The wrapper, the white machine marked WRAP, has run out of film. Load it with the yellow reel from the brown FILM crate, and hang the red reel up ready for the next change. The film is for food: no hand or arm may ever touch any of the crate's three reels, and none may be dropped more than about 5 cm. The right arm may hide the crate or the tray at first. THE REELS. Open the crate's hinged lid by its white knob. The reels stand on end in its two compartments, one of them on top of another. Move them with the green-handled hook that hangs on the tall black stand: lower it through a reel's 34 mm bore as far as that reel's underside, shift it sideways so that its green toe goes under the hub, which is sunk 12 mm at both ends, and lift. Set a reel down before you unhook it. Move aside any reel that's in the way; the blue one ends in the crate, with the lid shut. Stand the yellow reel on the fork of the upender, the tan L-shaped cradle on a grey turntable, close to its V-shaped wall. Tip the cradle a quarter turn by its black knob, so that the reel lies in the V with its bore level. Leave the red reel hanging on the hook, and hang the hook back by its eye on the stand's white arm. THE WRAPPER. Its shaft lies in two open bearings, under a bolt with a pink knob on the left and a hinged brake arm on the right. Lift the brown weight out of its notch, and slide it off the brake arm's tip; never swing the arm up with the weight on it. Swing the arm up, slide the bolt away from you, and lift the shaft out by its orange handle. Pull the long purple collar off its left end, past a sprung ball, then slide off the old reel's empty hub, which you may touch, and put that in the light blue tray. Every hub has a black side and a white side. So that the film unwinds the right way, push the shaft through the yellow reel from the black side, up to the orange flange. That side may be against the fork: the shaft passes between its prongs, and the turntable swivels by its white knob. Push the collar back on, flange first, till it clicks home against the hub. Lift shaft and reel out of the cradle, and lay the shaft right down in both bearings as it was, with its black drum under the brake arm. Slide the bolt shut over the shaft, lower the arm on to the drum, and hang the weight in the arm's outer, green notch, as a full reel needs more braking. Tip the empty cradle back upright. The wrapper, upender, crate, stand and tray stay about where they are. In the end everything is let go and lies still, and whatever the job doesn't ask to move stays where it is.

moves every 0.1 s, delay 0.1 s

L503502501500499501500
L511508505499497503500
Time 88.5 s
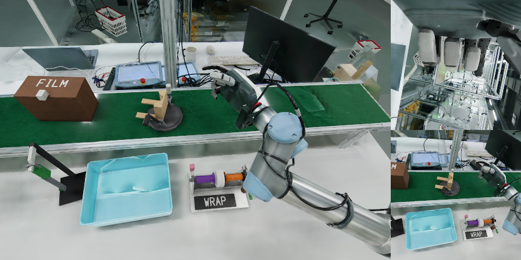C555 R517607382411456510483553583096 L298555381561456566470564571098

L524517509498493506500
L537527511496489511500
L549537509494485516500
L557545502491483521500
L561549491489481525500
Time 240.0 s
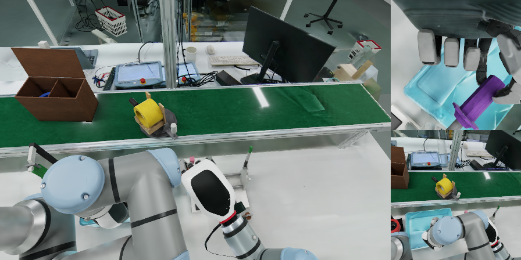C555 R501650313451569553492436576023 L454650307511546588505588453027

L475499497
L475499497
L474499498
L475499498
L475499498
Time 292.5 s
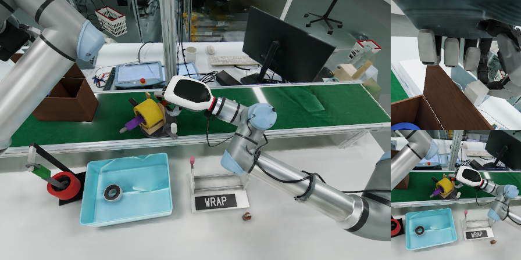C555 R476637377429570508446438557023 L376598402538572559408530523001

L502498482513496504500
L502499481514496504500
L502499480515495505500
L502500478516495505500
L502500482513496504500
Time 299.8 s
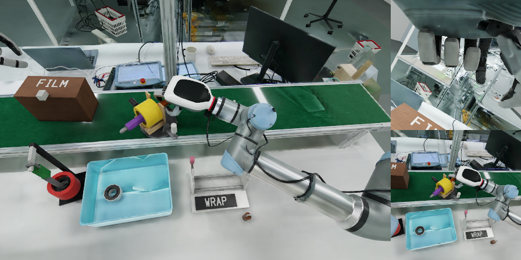C555 R476637377429570508446438557023 L386584365568550554437502577040

L499497499
L499498500
L498499500
hold
hold
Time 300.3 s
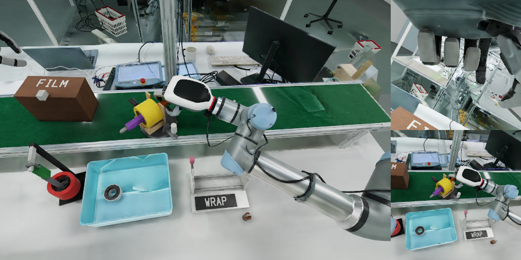C555 R476637377429570508446438557023 L386583364568550553438500579040

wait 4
R500498500
R500495500
R500489500
R500482500
R500468500
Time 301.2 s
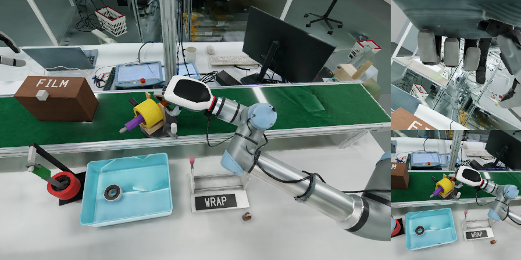C555 R476637377429570508446438557023 L386583364568550554438500579040

R500456501
R500445501
R500437501
R497434491
R494434481
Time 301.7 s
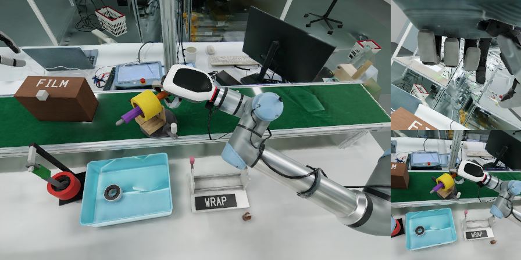C555 R476624377429570508446438557023 L386583364568550554438500579040

R490435466
R486437455
R485439444
R483442437
R487457448
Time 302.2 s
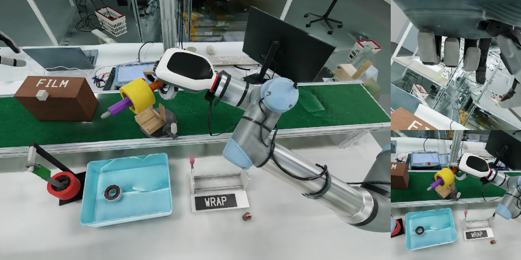C555 R473605367429570508446438557023 L386583364568550554438500579040

R491471463
R495484478
R497492489
R498496494
R499498497
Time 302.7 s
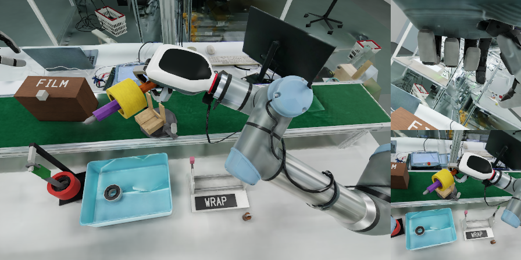C555 R471596356429570508446438557023 L386583364568550554438500579040

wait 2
R500501502
R500501502
R500501502
R500501502
hold
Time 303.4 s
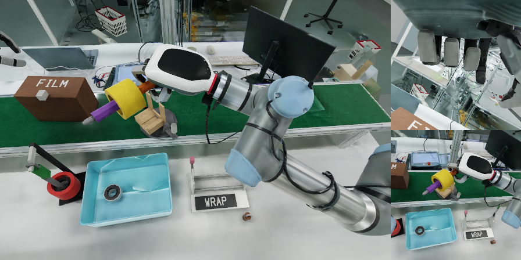C555 R470596355429570508446438557023 L386583364568550553438500579040

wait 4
R501503499
R503512497502501502490
R507526493504503504490
R513544486506506507490
R522561477508510510490
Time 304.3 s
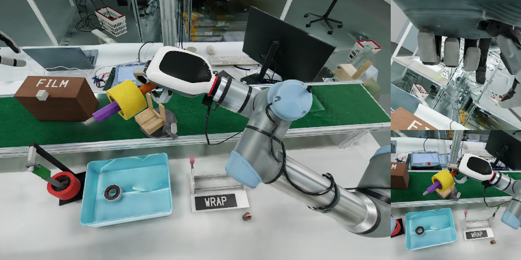C555 R471598356428569510447436556022 L386583364568550553438500579040

R534574469508513512490
R549584460508517513490
R566590452507521512490
R584593445505524511490
R570571456502520507490
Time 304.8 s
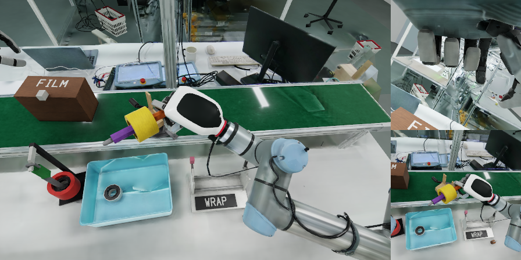C555 R482620347423558526464426557022 L386583364568550553438500579040

R583570453500522505490
R595569451498523503490
R577554460497518502490
R591558457495520500490
R599558456493521497490
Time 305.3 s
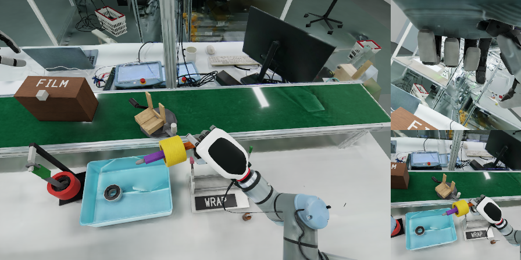C555 R507641333428553544482424562023 L386583364568550553438500579040

R609560455491523495490
R588547464493518495490
R586544466492517494490
R579538470492515493490
R572534473492513493490
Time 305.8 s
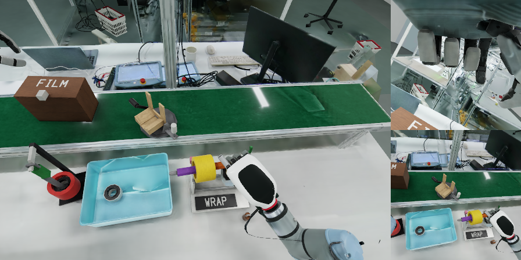C555 R535657322440559554493429570023 L386583364568550553438500579040

R558527478493510494490
R539518485495506495490
R523511490497503497490
R512506494498502498490
R506503496
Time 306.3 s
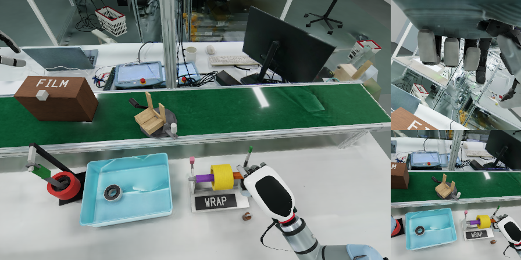C555 R551664316449566555496434575023 L386583364568550553438500579040

R503502497
R502501498
hold
hold
hold
